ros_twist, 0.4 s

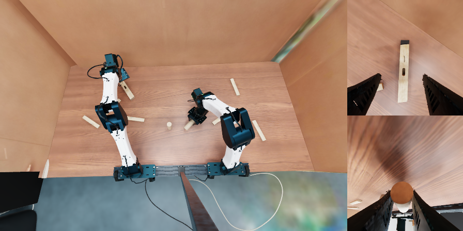R 284 -82 45, -24 28 -93, -72 -69 -3, 29. L 576 383 120, 42 27 -87, 54 -84 -1, 76. Camera 28 25 917, 33 1 -94, -3 -100 -2

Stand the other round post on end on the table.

right_twist: {linear: {x: 0.055, y: 0.079, z: 0.054}, angular: {x: -0.38, y: -0.56, z: 0.17}}
right_gripper: {position: 0.000}
left_twist: {linear: {x: 0.000, y: 0.000, z: 0.000}, angular: {x: 0.00, y: 0.00, z: 0.00}}
left_gripper: {position: 0.076}
